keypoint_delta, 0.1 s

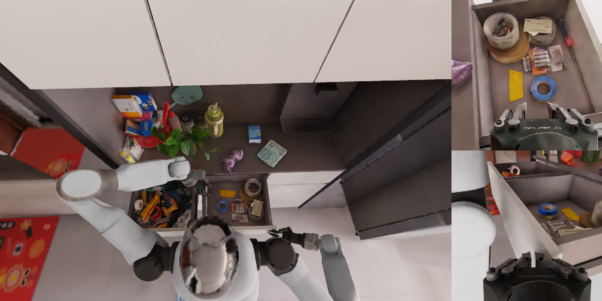R 222 1164 145, -84 47 27, 31 0 95, 6. L -79 1073 331, 42 90 -6, -14 0 -99, 35. Camera 1327, 0 88 48, 100 0 0

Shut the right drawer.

R499499526501501509500501500 L500500500499500496500500505
